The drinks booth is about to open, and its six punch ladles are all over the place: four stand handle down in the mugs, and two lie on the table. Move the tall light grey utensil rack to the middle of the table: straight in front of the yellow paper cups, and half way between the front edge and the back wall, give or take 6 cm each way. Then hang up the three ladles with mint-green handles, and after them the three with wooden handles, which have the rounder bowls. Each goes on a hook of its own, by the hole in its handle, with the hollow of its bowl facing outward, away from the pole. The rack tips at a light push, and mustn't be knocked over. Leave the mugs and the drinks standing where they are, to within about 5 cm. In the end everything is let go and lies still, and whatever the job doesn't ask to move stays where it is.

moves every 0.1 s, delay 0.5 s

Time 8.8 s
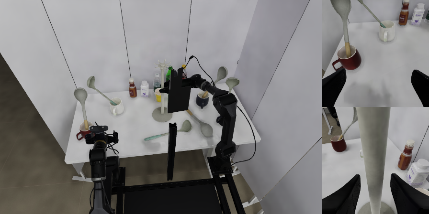C546 R498705485408538512514502599046 L424711404480547586598509518100

hold
R512494497
R525489495
R541484492500500500494
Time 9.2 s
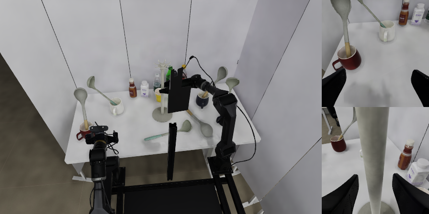C546 R498706485409538512514503599049 L424711404480547586598509518100

R551481489499500499494
R564491490495510495500
R573502492490519491500
R578513495487528489500
R580518499487534489500
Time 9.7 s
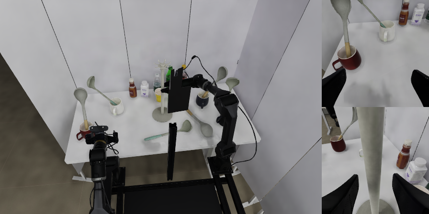C546 R502704485408538514516502599048 L424711404480547586598509518100

R580520502489538490500
R581521503491539490500
R581520502493540491500
R582520501495540492500
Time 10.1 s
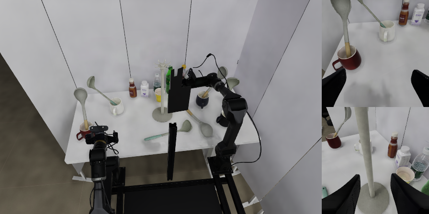C546 R523700483413543524529506596044 L424711404480547586598509518100

R583519499497541493500
R584518498498541494500
R586517496500541495500
R587516495501542495500
